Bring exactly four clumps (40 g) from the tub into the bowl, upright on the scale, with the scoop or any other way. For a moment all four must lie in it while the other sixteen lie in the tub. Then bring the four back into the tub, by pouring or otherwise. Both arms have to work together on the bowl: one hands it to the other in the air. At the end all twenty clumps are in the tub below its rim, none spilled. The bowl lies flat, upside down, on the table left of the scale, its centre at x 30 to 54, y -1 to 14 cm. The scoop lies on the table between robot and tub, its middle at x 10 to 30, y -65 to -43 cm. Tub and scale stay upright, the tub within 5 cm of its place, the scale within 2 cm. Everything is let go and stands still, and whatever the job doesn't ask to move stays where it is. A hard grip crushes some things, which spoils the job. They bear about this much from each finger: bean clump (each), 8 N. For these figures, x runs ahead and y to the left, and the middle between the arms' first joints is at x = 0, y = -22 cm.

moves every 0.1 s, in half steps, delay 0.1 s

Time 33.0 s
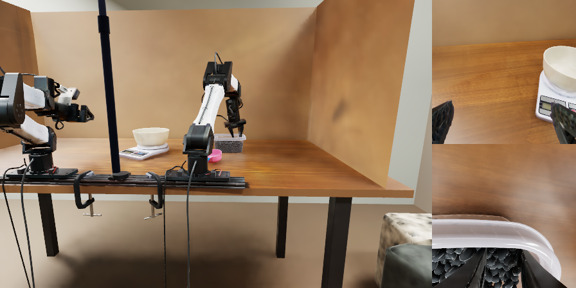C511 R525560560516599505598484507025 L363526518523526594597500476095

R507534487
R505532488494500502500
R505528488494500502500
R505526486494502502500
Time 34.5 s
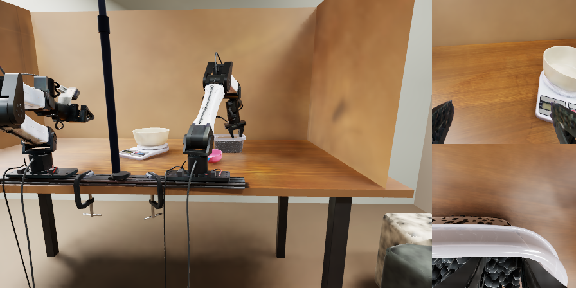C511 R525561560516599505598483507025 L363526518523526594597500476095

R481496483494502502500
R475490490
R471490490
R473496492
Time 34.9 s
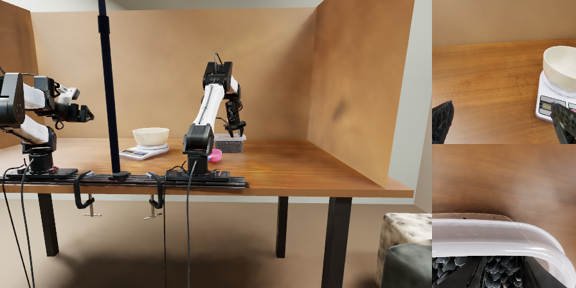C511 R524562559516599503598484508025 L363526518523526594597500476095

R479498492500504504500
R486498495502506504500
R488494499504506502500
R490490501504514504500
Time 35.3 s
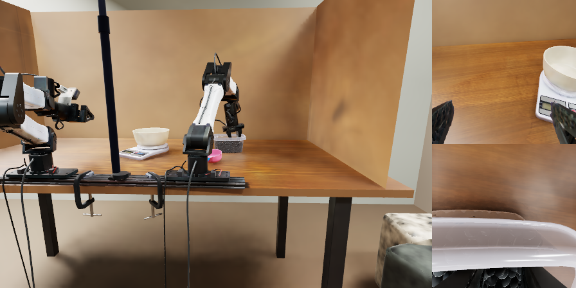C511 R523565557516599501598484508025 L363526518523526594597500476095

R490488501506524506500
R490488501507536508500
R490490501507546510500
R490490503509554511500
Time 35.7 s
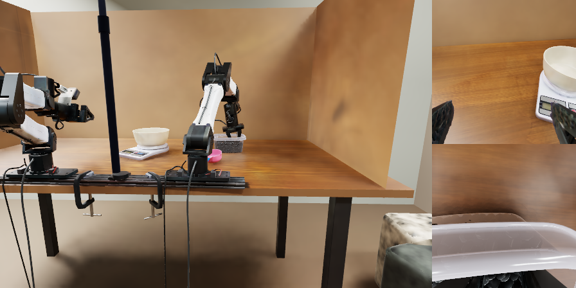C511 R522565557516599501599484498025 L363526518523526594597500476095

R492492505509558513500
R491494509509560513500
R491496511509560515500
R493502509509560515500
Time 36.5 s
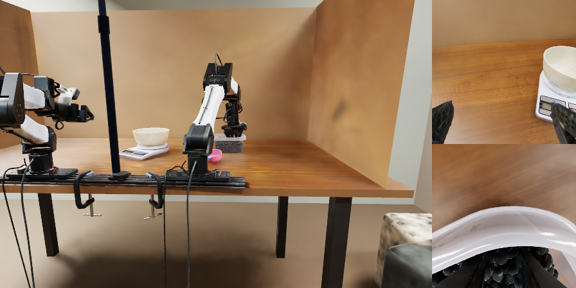C511 R522564557509600500585492448025 L363526518523526594597500476095

R490502505505546514500
R490502505503534512500
R490502507503526512500
R489502509503518510500
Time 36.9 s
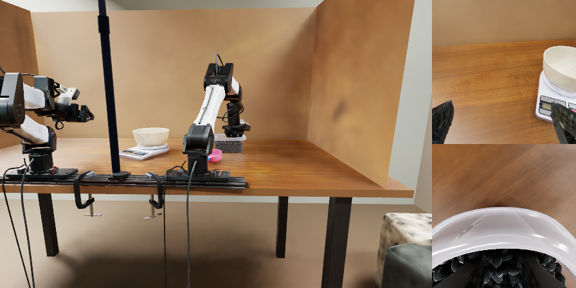C511 R522564557507600501574495433025 L363526518523526594597500476095

R489502509503512510500
R489502509503508508500
R489502509503506508500
R489502507503506508500
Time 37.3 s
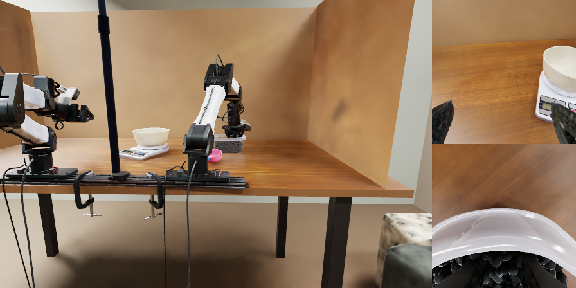C511 R522564557507600500571495430025 L363526518523526594597500476095

R490502505503506508500
R490502505503506508500
R488502505503506508500
R488502505503504508500
R488502505503504508500
R488502505503504508500
R488502505503504508500
R488502505503504508500
R488502505501504508500
R490502505501504508500
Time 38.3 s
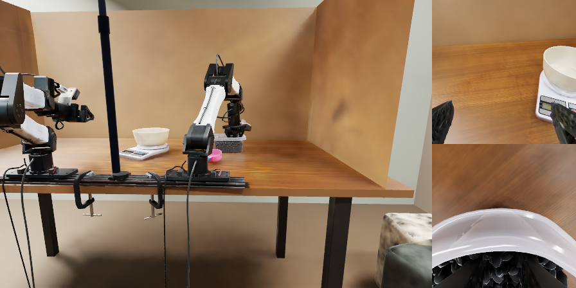C511 R522564557506600501570496429025 L363526518523526594597500476095

R492502505500504506500
R492502507
R492502505
R492502505
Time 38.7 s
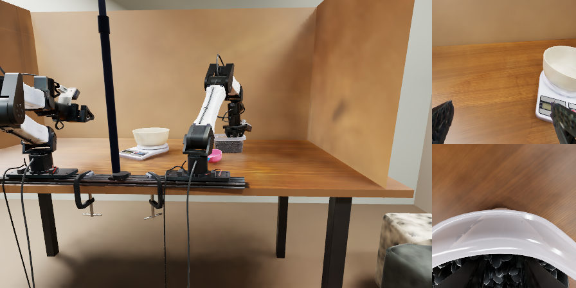C511 R522565557505600501569497428025 L363526518523526594597500476095

R492502505
R492502505
R492502505
R492502505
R492502505
R494500504
R494500504
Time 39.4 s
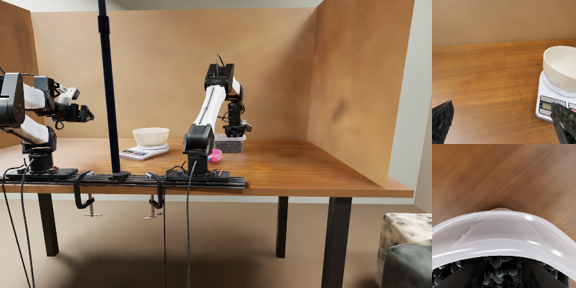C511 R522565557505600500569497427025 L363526518523526594597500476095

R494500504502500502495
R494500504502498502495
R494500502
R496500502
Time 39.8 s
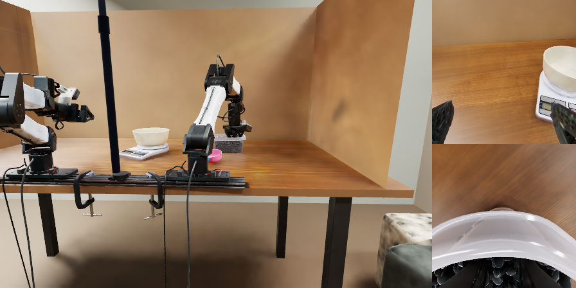C511 R521565557503600501569498427021 L363526518523526594597500476095

hold
hold
hold
hold
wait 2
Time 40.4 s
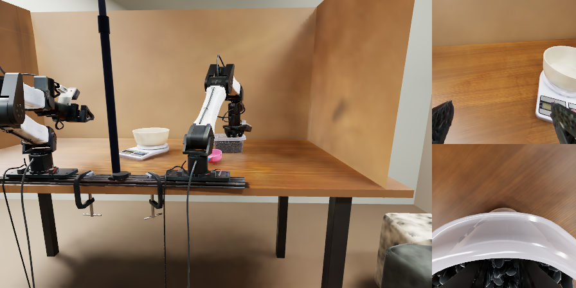C511 R521565557503600501569499427020 L363526518523526594597500476095

R498500498500500500506
R498500498500500500506
hold
hold
R498502496
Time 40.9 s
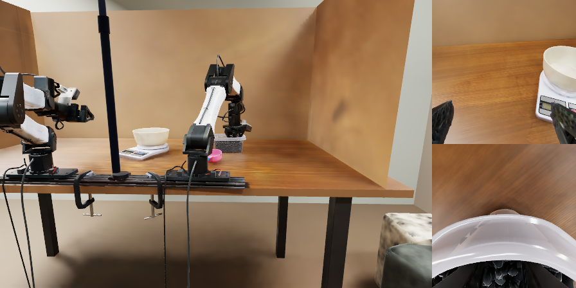C511 R521565558503600502569500427025 L363526518523526594597500476095

R498500494
R498500496
R498500496
R500500496
R500500496
R498500496
R498500496
R500500496
R500500496
R498500496
R498498496
R500500496
R500500496
R498500496
R498500496
R500500496
R500500496
R498500496
R498500496
R500500496
R500500496
R500500496
R498500496
R498500496
R500500496
R500500496
R500500496498500498493
R500500496498500498493
R500500496
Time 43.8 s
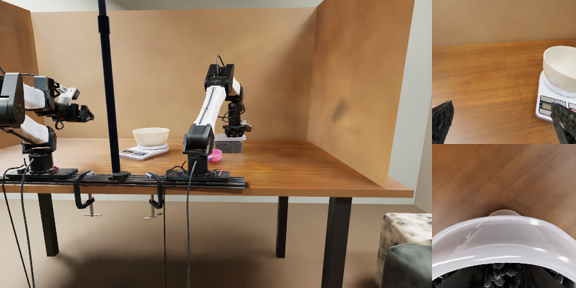C511 R521565558503600502569499427022 L363526518523526594597500476095

R498500496
R498500496
R498500496
R498500496
R498498496
R498498496
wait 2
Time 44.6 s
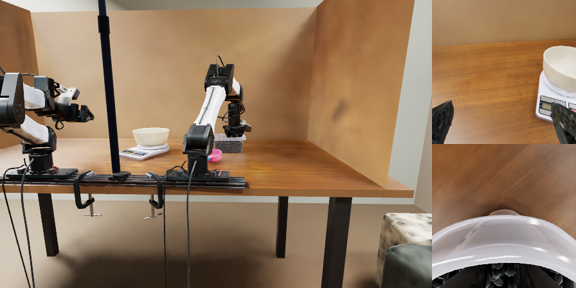C511 R521565558503600502569499427020 L363526518523526594597500476095

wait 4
R498484502
R498470502
R496432504
R499392516508498499500
R502364526518498497500
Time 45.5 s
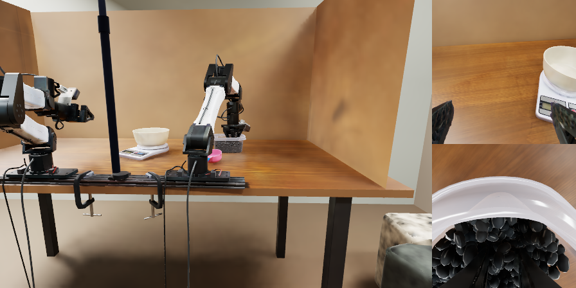C511 R518561554501600496569496428020 L363526518523526594597500476095

R502356524521496492500
R469364514523486492500
R441368515527476492500
R423394512524470494500
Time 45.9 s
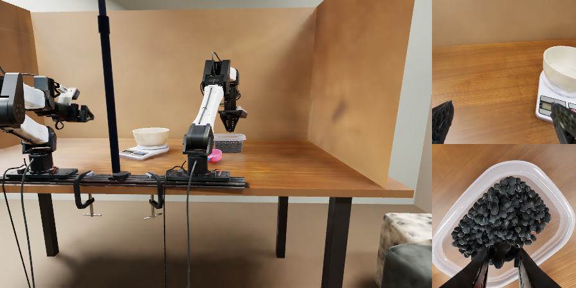C511 R514545556501600500572499431020 L363526518523526594597500476095

R422426504516468497500
R430460497508470497500
R433480493504470498500
R431480495508470497500
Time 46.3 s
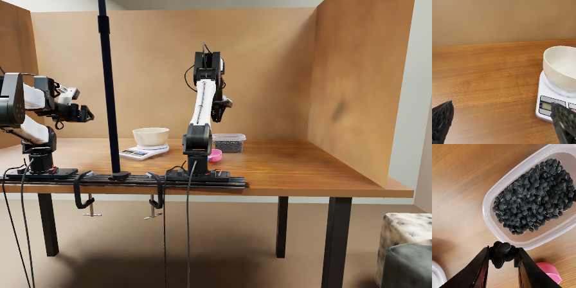C511 R498536556501600505583502444020 L363526518523526594597500476095

R430470501516468497500
R456464503516476497500
R456464503516476499500
R450470506516476499500
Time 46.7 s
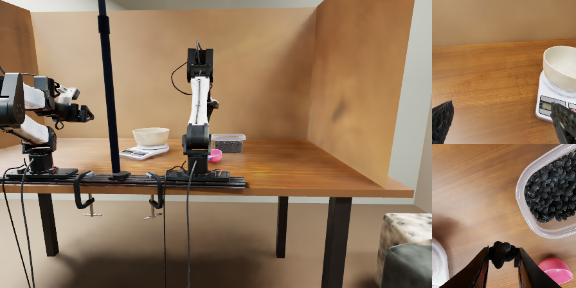C511 R485536555500600507590503457020 L363526518523526594597500476095

R434474503514472499500
R450472504514476497500
R450470506516476499500
R448468508516476499500
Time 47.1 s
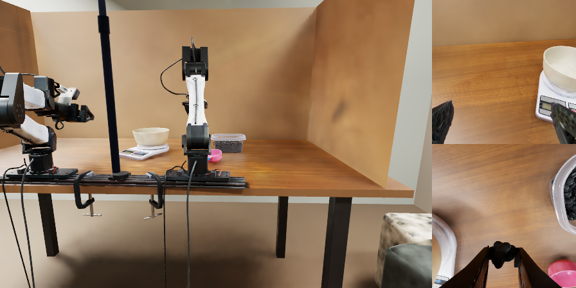C511 R473537555499600509595504470020 L363526518523526594597500476095

R436468507516472499500
R450470508516476499500
R451472510516476499500
R447472512516476499500
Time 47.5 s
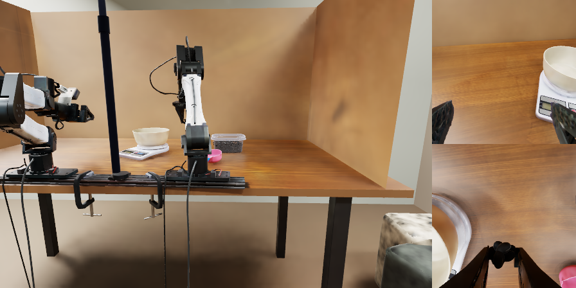C511 R461537554497599511598505483020 L363526518523526594597500476095

R433472515516472499500
R451472516516476499500
R450474522516476499500
R446476526518476501500
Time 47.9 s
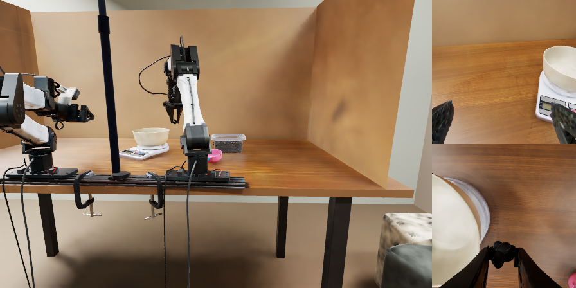C511 R450536552495599513600505496020 L363526518523526594597500476095

R430480528518472501500
R448488526514478499500
R446500528512478499500
R444510530512476499500
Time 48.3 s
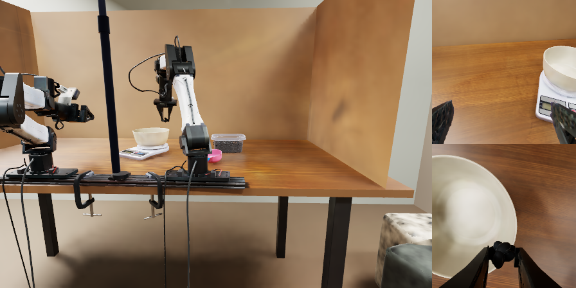C511 R439535552492598517599506509020 L363526518523526594597500476095

R432514531512474499500
R436532527510476497500
R452542528510480497500
R470546526508484497500
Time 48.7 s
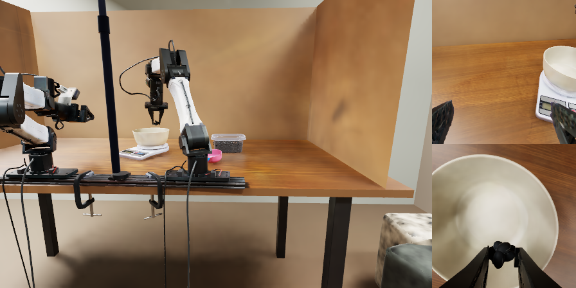C511 R427539553490598518597506522020 L363526518523526594597500476095

R490538521504490496500
R500544520500494494500
R502546522502496496500
R502546524504496496500
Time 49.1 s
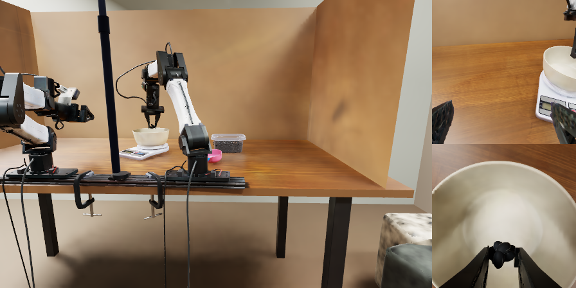C511 R423543555489597519596506526020 L363526518523526594597500476095

R506540520502496496500
R505536518502496496500
R508536519
R508534519
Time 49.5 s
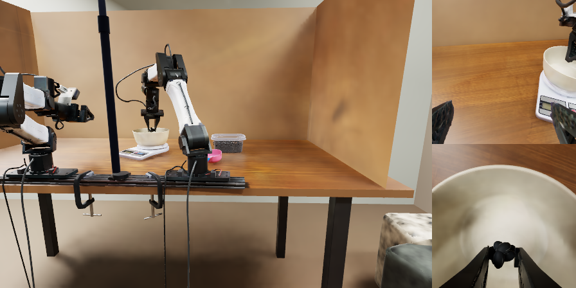C511 R422547556488597520596506527020 L363526518523526594597500476095

R506534522
R506534522
R506526522
R506516520
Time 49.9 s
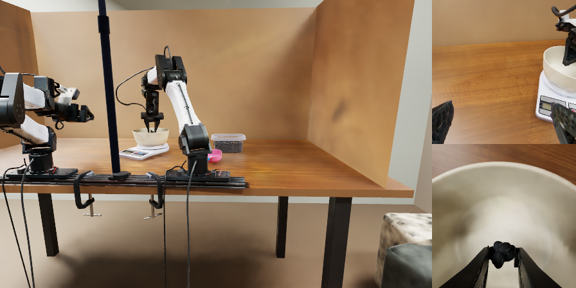C511 R422551556489597519596506528020 L363526518523526594597500476095

R508510519
R508510519
R508510519
R508510519
R508510519
R508510519
R508510519
R508510519
R507508517
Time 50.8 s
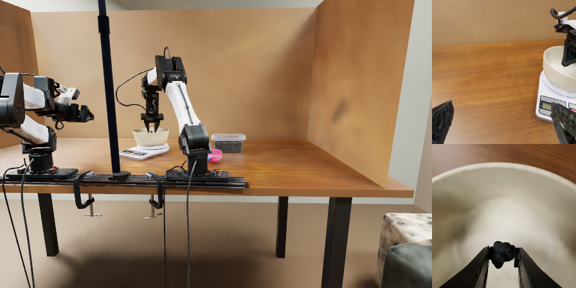C511 R422552557489598519596505528020 L363526518523526594597500476095

R507500515
R505492514
R503488514506502500500
R503488514506502502500
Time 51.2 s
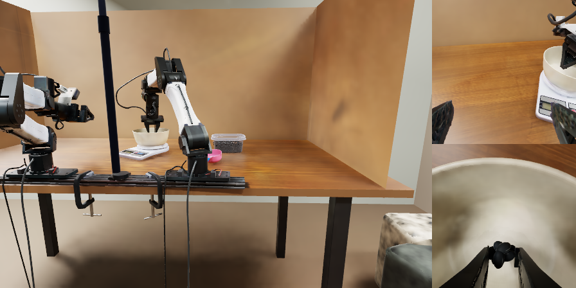C511 R422554557490598518595504530020 L363526518523526594597500476095

R503488512
R503490510
R504490506
R504490506
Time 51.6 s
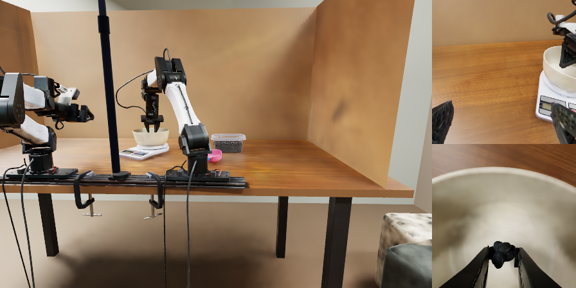C511 R422553558489597520595504530020 L363526518523526594597500476095

R504490506
R504490506
R504490506
R504490506
R504490506
R504490506
R504490506502502500512
R504490504502502500512
R502490504502500500506
R500492502
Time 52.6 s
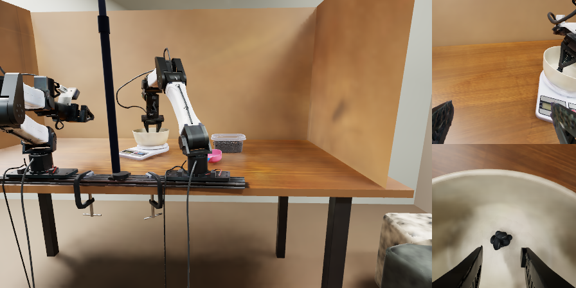C511 R422553558490597520596504529031 L363526518523526594597500476095

R500492502
R500492502
R498480504
R496468506504500502500
R504436506502502502500
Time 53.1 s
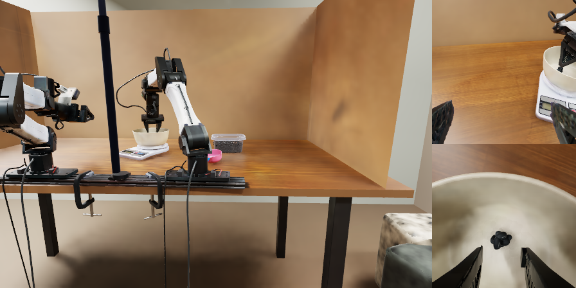C511 R422552559489597521596504529031 L363526518523526594597500476095

R514418499
R534398503502504504493
R556402504500506506493
R578438496494506504500
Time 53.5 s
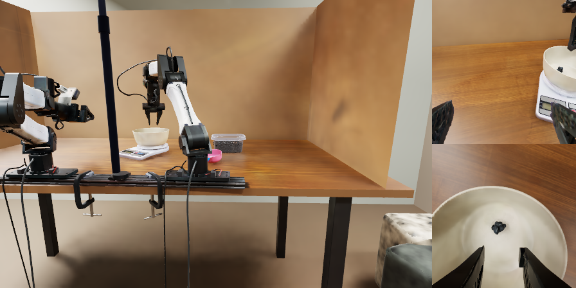C511 R426538559490597521596504527027 L363526518523526594597500476095

R580454500497504508500
R576472492494502506500
R575478480492500507500
R574482474490500507500
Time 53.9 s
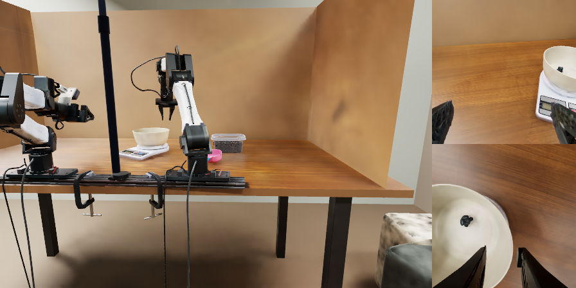C511 R441534561491598520598505521025 L363526518523526594597500476095

R576486474490500507500
R579486478490502507500
R577488480490502507500
R577488480490500507500
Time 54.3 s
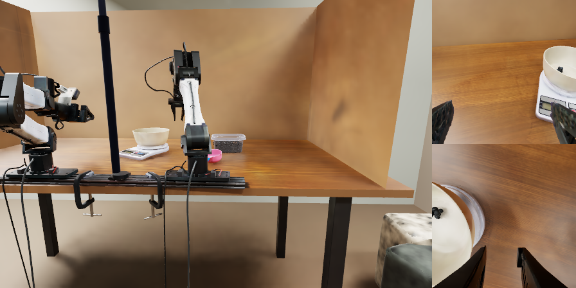C511 R455535561491598515598507517025 L363526518523526594597500476095

R575492480490500507500
R575494484490500507500
R571498486490500507500
R571498488491500509500
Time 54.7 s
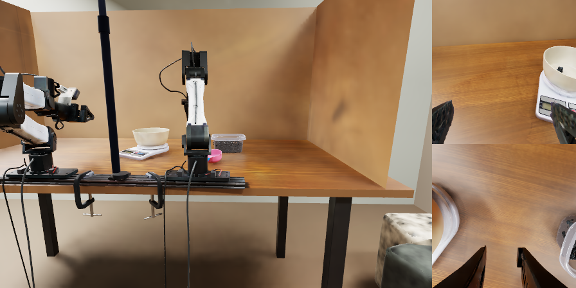C511 R471535560490599511599508513025 L363526518523526594597500476095

R570498495493500509500
R572506496493500509500
R572520498492500507500
R570528499492500507500
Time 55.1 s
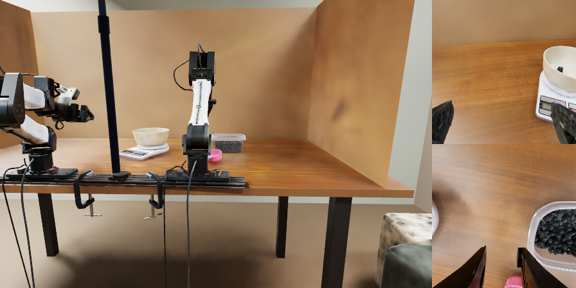C511 R485533560489599509599510509025 L363526518523526594597500476095

R564528497492500507500
R550540496490500507500
R536548495489498507500
R524552494489498509500
